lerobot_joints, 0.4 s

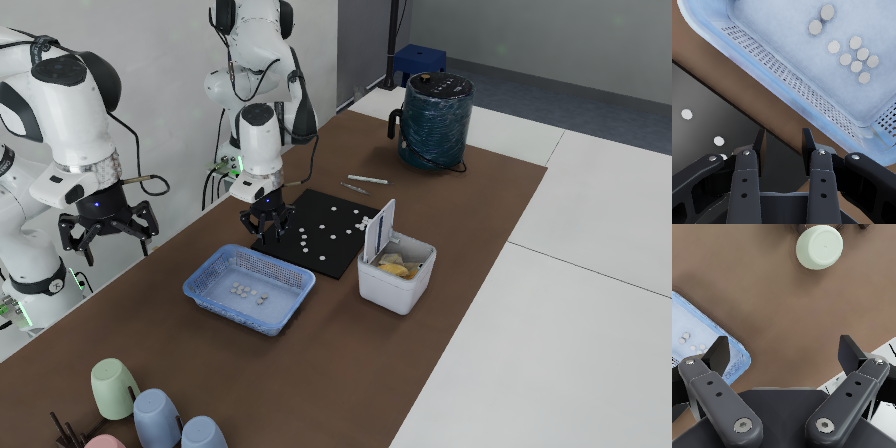R joints 1 -24 -6 -122 -2 99 38, 430 -444 321, 0 0 -100, -66 -75 0, 88. L joints -29 23 -23 -99 12 120 -8, 455 -58 109, 0 2 -100, -72 -69 -2, 33. Camera 1109 -836 943, -40 68 -62, 85 52 1
{"right_j1.pos": 1.1, "right_j2.pos": -23.9, "right_j3.pos": -5.8, "right_j4.pos": -122.4, "right_j5.pos": -2.4, "right_j6.pos": 99.1, "right_j7.pos": 38.4, "right_grip.pos": 100, "left_j1.pos": -29.1, "left_j2.pos": 23.2, "left_j3.pos": -23.3, "left_j4.pos": -99.1, "left_j5.pos": 11.6, "left_j6.pos": 120.3, "left_j7.pos": -8.1, "left_grip.pos": 38}

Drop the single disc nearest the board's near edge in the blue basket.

{"right_j1.pos": 1.1, "right_j2.pos": -23.9, "right_j3.pos": -5.8, "right_j4.pos": -122.4, "right_j5.pos": -2.4, "right_j6.pos": 99.1, "right_j7.pos": 38.4, "right_grip.pos": 100, "left_j1.pos": -18.7, "left_j2.pos": 4.6, "left_j3.pos": -22.8, "left_j4.pos": -125.2, "left_j5.pos": 2.2, "left_j6.pos": 130.3, "left_j7.pos": 5.8, "left_grip.pos": 38}
